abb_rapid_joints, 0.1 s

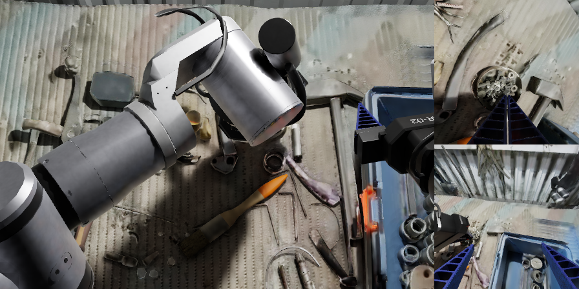R joints -11 -7 -7 -139 -15 88 -93, 437 -217 192, 81 13 -57, 16 -99 -1, 103. L joints -74 10 -56 -50 51 64 1, 495 -77 36, 32 -19 -93, 52 -79 34, 4. Camera 140 9 831, 36 -1 -93, -2 -100 0
T_ROB_R: MoveAbsJ [-10.7,-6.7,-7.4,-139.3,-14.7,87.7,-93.4], vmax, fine, tool0;
T_ROB_R: g_MoveTo 103.4;
T_ROB_L: MoveAbsJ [-74.0,9.6,-56.0,-49.5,51.4,63.9,1.2], vmax, fine, tool0;
T_ROB_L: g_MoveTo 4.2;

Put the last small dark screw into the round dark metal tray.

T_ROB_L: MoveAbsJ [-74.2,9.7,-55.9,-49.7,51.5,64.1,1.1], vmax, fine, tool0;
T_ROB_L: g_MoveTo 21.7;
